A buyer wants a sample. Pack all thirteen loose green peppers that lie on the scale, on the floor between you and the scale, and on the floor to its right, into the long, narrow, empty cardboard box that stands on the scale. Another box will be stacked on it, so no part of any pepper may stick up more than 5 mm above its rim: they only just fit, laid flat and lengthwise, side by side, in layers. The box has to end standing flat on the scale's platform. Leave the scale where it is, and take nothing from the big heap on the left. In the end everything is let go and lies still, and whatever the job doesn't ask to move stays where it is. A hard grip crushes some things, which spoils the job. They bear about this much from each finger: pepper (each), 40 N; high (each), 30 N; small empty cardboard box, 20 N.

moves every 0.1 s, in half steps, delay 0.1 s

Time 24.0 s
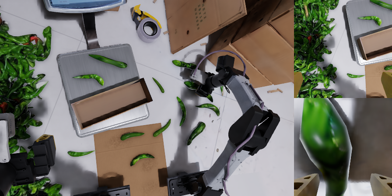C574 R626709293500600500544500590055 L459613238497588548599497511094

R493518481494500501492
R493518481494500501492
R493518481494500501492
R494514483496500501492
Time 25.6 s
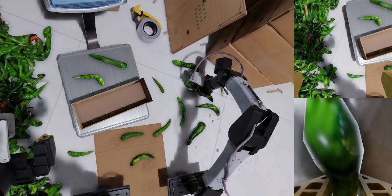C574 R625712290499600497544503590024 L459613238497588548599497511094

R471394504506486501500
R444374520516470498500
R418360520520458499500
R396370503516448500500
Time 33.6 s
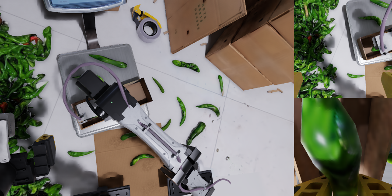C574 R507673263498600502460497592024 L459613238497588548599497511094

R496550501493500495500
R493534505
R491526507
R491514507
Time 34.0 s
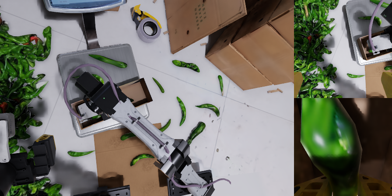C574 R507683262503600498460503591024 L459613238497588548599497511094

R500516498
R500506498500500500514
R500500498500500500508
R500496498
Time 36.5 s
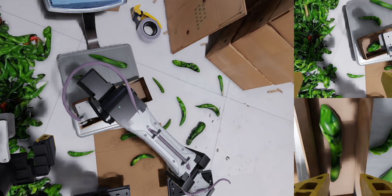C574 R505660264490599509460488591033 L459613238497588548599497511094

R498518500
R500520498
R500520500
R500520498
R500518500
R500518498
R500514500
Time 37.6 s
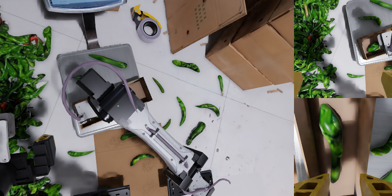C574 R505662264492599508460489591033 L459613238497588548599497511094

R529500496502502502500
R558500492501504504500
R590490481500506502500
R599460488503508507506
R598450494508508511506
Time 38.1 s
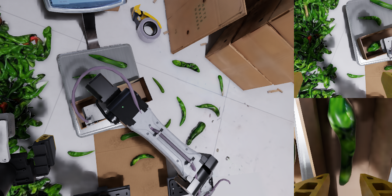C574 R513668261494600506463492592034 L459613238497588548599497511094

R594460492506506511500
R597476488505504507505
R596484492503504507505
R596486494503504507500
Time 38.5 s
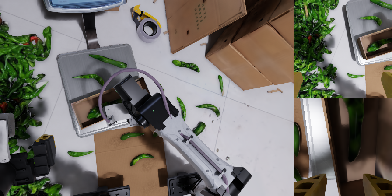C574 R528665261490599509469489594041 L459613238497588548599497511094

R592488504505504507500
R592492510505502507500
R589496511505502507500
R588500517505502507508
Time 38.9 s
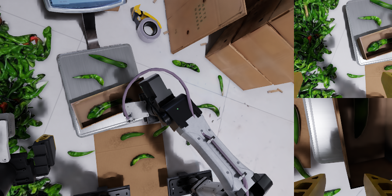C574 R543666263489599510475488596042 L459613238497588548599497511094

R584502523505500507508
R579504524505500507500
R577508526505500507500
R575508527505500507500
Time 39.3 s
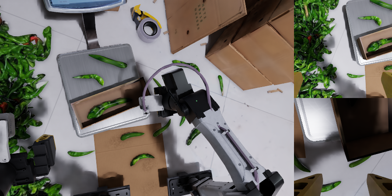C574 R556669268487599511481487597049 L459613238497588548599497511094

R574510531505500507500
R572516533503500507507
R570528533501500506507
R566536534497500504500
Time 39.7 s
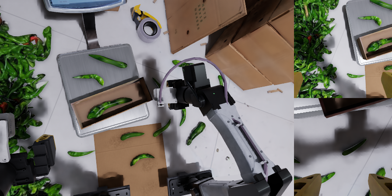C574 R568670276484598515486483598054 L459613238497588548599497511094

R565538540497500504505
R561530550501500506505
R560520559507500507500
R560516561507500507500
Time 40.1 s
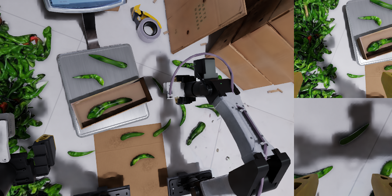C574 R579677282483598512491486599059 L459613238497588548599497511094

R560518561507500507500
R560520559505502505500
R560522559505502505500
R560522559505502505500
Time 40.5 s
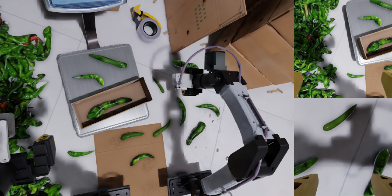C574 R589682292481597514495485599059 L459613238497588548599497511094

R560522558505502507500
R562522556503502507500
R563522554503504507500
R559520551503502507500
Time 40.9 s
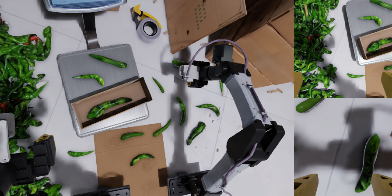C574 R599687302479596516500483599059 L459613238497588548599497511094

R541512534
R534510531503500505500
R530506529
R530506529506500503500
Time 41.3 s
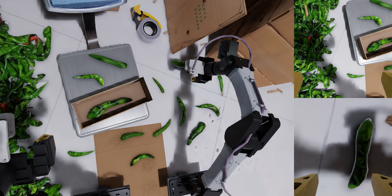C574 R606690308478596517503484599059 L459613238497588548599497511094

R531508521
R526506516502500502500
R522504515
R520504515
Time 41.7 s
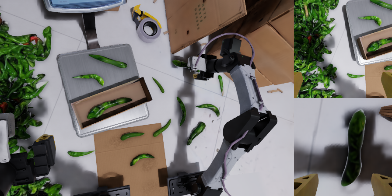C574 R610692312478596518505483598059 L459613238497588548599497511094

R520504513504500503500
R521504511
R521504509
R517502509
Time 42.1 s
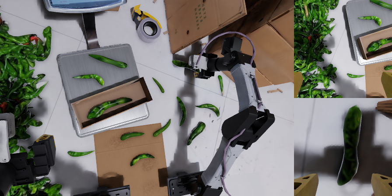C574 R612693314477596518505483598059 L459613238497588548599497511094

R512500504
R508500501
R508498501
R508498501
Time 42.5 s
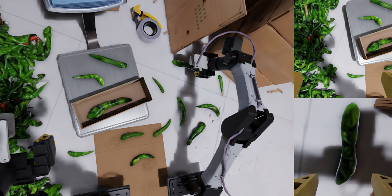C574 R612693315477596518506482598059 L459613238497588548599497511094

R508498501
R508500499
R504500499
hold
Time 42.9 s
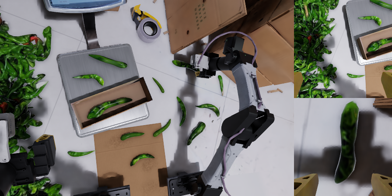C574 R613693315477595519505482598059 L459613238497588548599497511094

hold
hold
R497528508
R496556516
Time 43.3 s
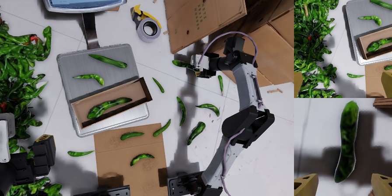C574 R613693315476595519505482598059 L459613238497588548599497511094

R497578520
R496584524
R498564524
R498542524
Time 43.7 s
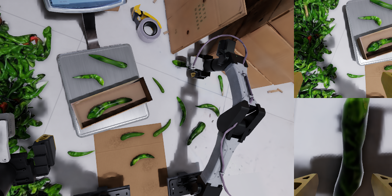C574 R614706316476596516505484599059 L459613238497588548599497511094

R499520520504500499495
R499510520504500499495
R500502516504500499492
R497502508502500500492
